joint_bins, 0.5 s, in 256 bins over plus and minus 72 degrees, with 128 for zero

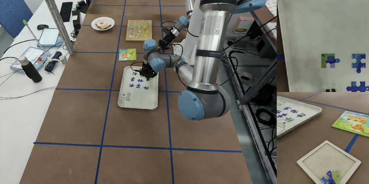R joints -5 -66 89 -36 46 46, 247 -23 18, 64 42 -64, 55 -84 0, 0. L joints -28 -98 -109 -106 -109 -150, 339 315 41, 0 0 -100, 98 -19 1, 6. Camera 375 1115 984, 3 -59 -81, -100 -3 -1

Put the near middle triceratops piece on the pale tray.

128 128 128 128 128 128 1 129 127 130 126 128 127 7
